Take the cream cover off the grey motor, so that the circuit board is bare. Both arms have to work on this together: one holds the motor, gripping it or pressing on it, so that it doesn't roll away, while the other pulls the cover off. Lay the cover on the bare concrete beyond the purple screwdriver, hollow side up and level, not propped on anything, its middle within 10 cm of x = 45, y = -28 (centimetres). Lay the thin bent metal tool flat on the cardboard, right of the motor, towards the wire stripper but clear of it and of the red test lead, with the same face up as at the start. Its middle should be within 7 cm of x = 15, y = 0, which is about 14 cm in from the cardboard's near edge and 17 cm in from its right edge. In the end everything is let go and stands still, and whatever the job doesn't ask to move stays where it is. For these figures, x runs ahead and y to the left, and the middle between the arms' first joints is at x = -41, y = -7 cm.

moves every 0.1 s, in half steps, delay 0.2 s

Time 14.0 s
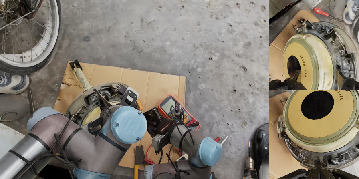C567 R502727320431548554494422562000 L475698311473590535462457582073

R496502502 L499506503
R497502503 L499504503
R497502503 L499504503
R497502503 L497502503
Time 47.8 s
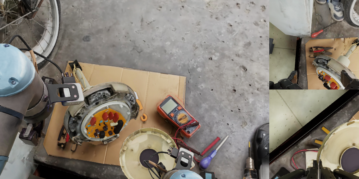C567 R525711259499599510442491581004 L444652294488599507523496597087

R533488536
R534494538
R534496538
R534498538
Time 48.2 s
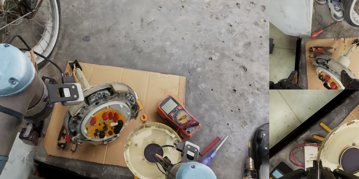C567 R529709263498599510442491581004 L444652294488599507523496597087

R534498538
R534498540502500504496
R532498541
R524498531
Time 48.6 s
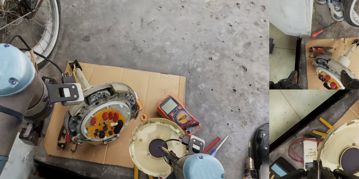C567 R533709268498599510442491581004 L444652294488599507523496597087

R524498531
R527498532
R527498534
R531498537
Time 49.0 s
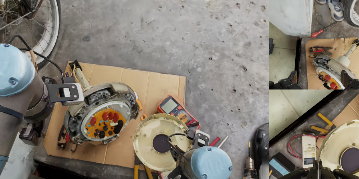C567 R537710271497599510442490581004 L444652294488599507523496597087

R532498539
R534498538
R534500540
R534500540
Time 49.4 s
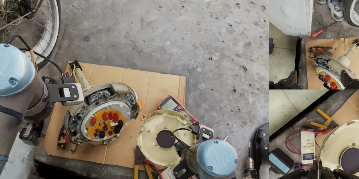C567 R540710275497599510442490581004 L444652294488599507523496597087

R526498530
R526498530503500501496
R526498530
R529498533
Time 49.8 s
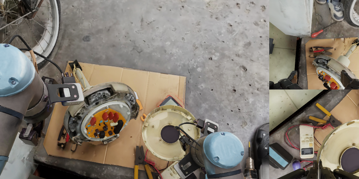C567 R544710279497599510442490581004 L444652294488599507523496597087

R531498537
R532500539502500504496
R532500541
R534500540
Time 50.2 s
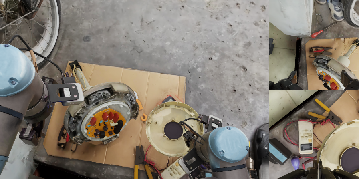C567 R547710283496599511442489581004 L444652294488599507523496597087

R534498540
R526498530
R526498530
R526498530
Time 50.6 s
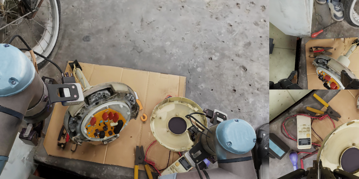C567 R551711288495599511442488581004 L444652294488599507523496597087

R529500533
R533500536
R534500538
R534500538503500501496
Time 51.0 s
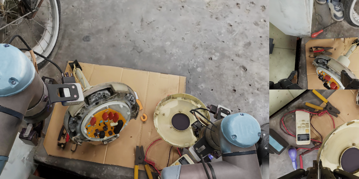C567 R554711291495599511442488581004 L444652294488599507523496597087

R534500538
R534498538
R526498530
R527498532
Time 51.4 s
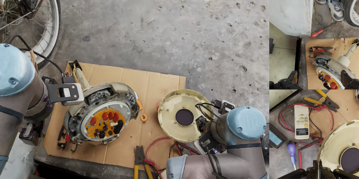C567 R558712296495599511442488581004 L444652294488599507523496597087

R529498531501500502496
R529498533
R533500536
R534500538
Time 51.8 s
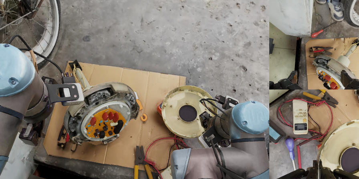C567 R561712299495599512442487581004 L444652294488599507523496597087

R534500538502500504496
R534500538
R534500538
R528498529
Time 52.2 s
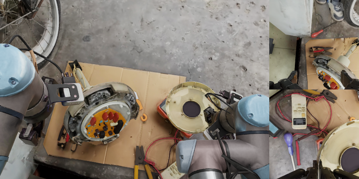C567 R565712304494599512442487581004 L444652294488599507523496597087

R528498529
R529498531
R529498533
R533500536
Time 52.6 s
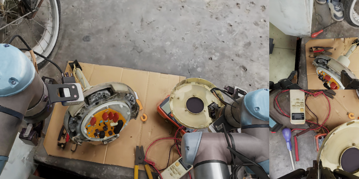C567 R568712307493599512443486581004 L444652294488599507523496597087

R534500538
R534500538
R534500538
R534500538
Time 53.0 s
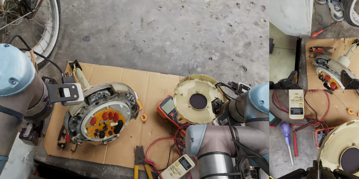C567 R572713311493599512443486581004 L444652294488599507523496597087

R528498529
R528498529501500502496
R528498529
R531500532
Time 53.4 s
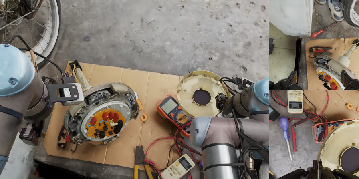C567 R576713316493599512443486581004 L444652294488599507523496597087

R533500536503500503496
R534500538
R534500538
R534500538
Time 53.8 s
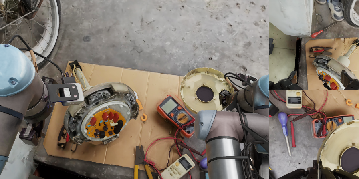C567 R580713319492599512443486581004 L444652294488599507523496597087

R535500537
R528498529
R528498529
R528498529
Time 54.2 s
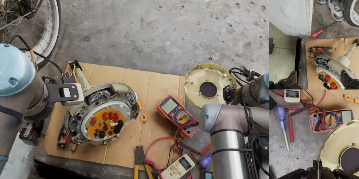C567 R583714324492599513443485581004 L444652294488599507523496597087

R529500533
R533500536
R534500538501500502496
R535500537
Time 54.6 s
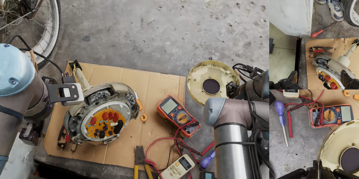C567 R587714327492599513443485581004 L444652294488599507523496597087

R535500537
R535500537
R535506535
R533510536
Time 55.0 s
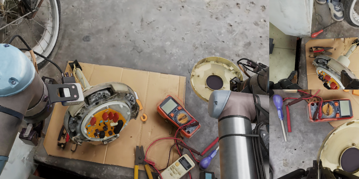C567 R591714332491599513443484581004 L444652294488599507523496597087

R532516534501500502496
R532518534
R531520532
R531520532
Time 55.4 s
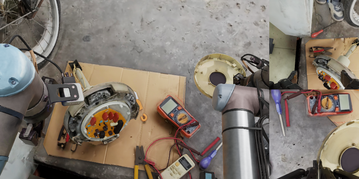C567 R594716336491599513443484581004 L444652294488599507523496597087

R524516527
R519522520
R515528515
R512536512
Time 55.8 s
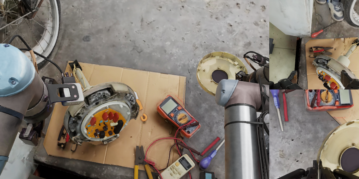C567 R598718339491599513443484581004 L444652294488599507523496597087

R509540511
R509542511
R508546509
R509546507501500502496
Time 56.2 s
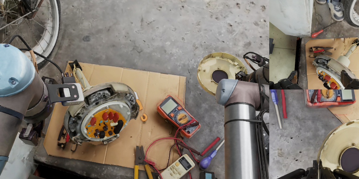C567 R599722341491599513443484581004 L444652294488599507523496597087

R507544506
R506542504
R503538503
R503534501
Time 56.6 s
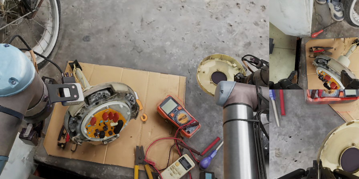C567 R600728342490599513443484580004 L444652294488599507523496597087

R503532501
R502528499
R502526499
R502524499
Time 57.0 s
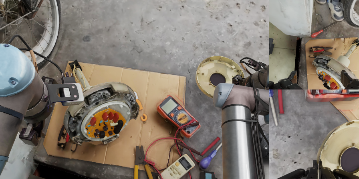C567 R600732342490599513443483580004 L444652294488599507523496597087

R503520501
R503518501
R503516501
R503514501
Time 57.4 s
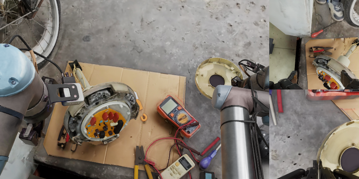C567 R600735342490599513443483580004 L444652294488599507523496597087

R500514500
R500512500
R500512500
R500510500
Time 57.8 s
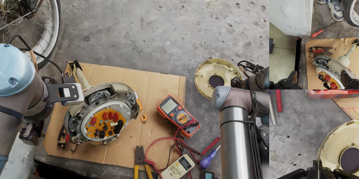C567 R600737342490599513443483580004 L444652294488599507523496597087

R501508502
R501508502
R501508502
R501508502
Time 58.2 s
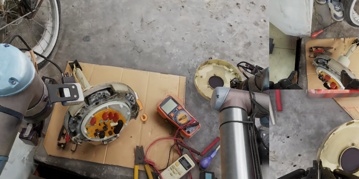C567 R600739342490599513443483580004 L444652294488599507523496597087

R500508500
R500508500
R502508499
R500508500
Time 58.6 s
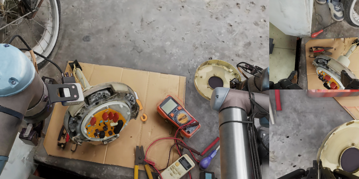C567 R600740342490599513443483580004 L444652294488599507523496597087

R500508500
R501506502
hold
hold
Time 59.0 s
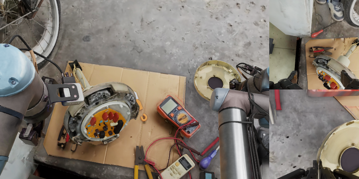C567 R600741342490599513443483580004 L444652294488599507523496597087

hold
hold
hold
hold
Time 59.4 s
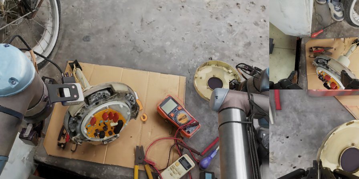C567 R600741342490599513443483580004 L444652295488599507523496597087

R503510501 L500488500
R502522499503500501496 L499476498
R502534499 L499466498
R499544498503498501496 L499458498497500499500
R499548498 L499456498
R499548498503498501496 L499456498
R499540498 L497456499498500496500
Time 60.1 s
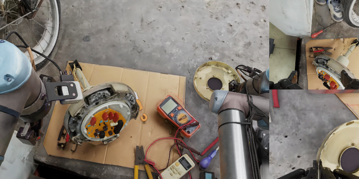C567 R600744342490598515443482580004 L444649294488599507523496597087

R500532496 L497454499
R500524496 L497454499
R500518496 L499452498
R499516498 L499452498498500496500
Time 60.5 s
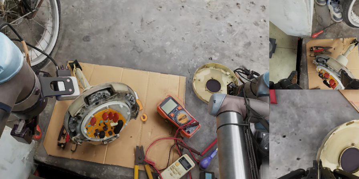C567 R600749342489598516442481580004 L444643294489599506523496597087

R499514498 L499456498
R499512498 L499456498
R499508498 L499456498
R498506496 L499454498
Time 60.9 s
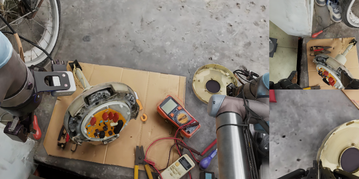C567 R600751342489598516442481579004 L444638294491599506523496597087

R498504496 L497452499499500498500
R498504496 L497452499
L497456499498500496500
R499500498500500500524 L499468498
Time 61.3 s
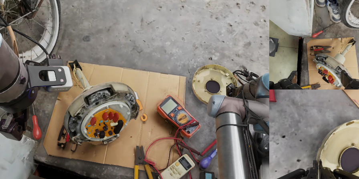C567 R600751342489598516442481579004 L444633293491599506523497597087

R500500500500500500524 L500480500
R500498500500500500524 L500488500
R501498502500500500524 L500494500
R501496502500500500512
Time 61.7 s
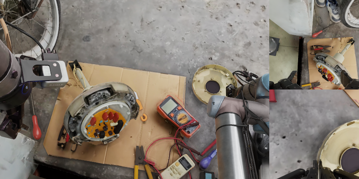C567 R600752342489598516442481580010 L444628293492600505523497597087

hold
R501496502
hold
hold
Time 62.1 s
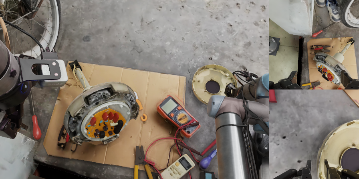C567 R600752342489598515442481580027 L444627293493600505523497597087

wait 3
R501490497
R502478495
R502466495
R503456492
R505452491
R505450491
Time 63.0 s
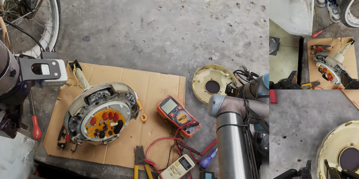C567 R600750342489598515442481580027 L444627293493600505523497597087

R505448491
R505450491
R501450491
R497450488502498499500
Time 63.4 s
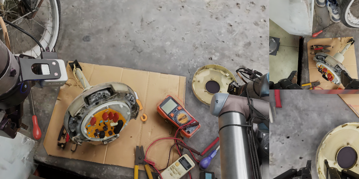C567 R601744341489598515442481580027 L444627293493600505523497597087

R493450488
R490450487502496499500
R488454483502494499500
R487454484502494499500
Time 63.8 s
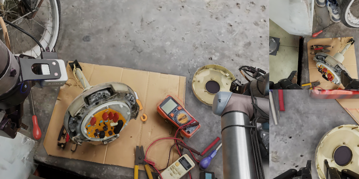C567 R601738340489598516442481579027 L444627293493600505523497597087

R487454484502494499500
R487458486502494499500
R486460487502494499500
R484464487502494499500
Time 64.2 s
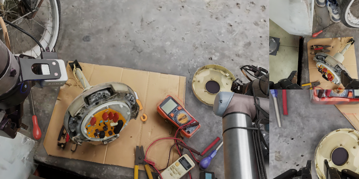C567 R600732338489598517440480578027 L444627293493600505523497597087

R484468487502494499500
R484470487502494499500
R484474487
R486476488
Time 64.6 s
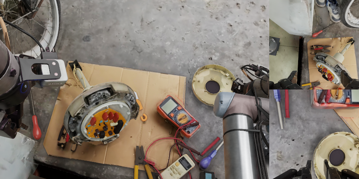C567 R598728337489598517438480576027 L444627293493600505523497597087

R487478490502496499500
R488480492
R490482491
R491484493502496499500
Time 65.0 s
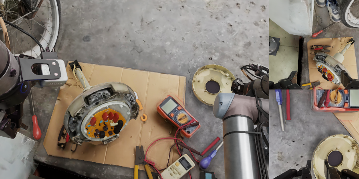C567 R597725335489598518437479575027 L444627293493600505523497597087

R491486493
R491486495
R491488495
R493488494
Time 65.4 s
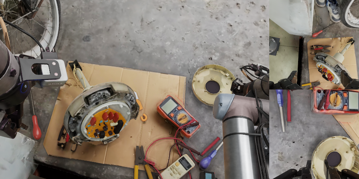C567 R596723334489598518436479574027 L444627293493600505523497597087

R494490496502498499500
R494492496
R494492496
R494492496
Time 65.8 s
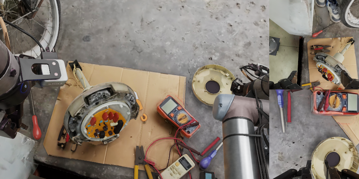C567 R595721334489598519436479574027 L444627293493600505523497597087

R494492496
R496492495
R497494497500498500500
R497494497
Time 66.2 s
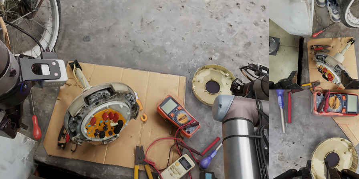C567 R594721334489598519435479573027 L444627293493600505523497597087

R494494496
R494492496
R494492496500498500500
R495494498
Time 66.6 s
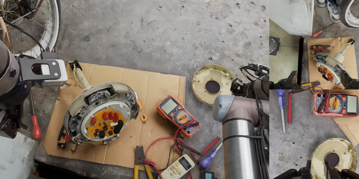C567 R594720333489598519435479573027 L444627293493600505523497597087

R497496497
R497498497
hold
hold
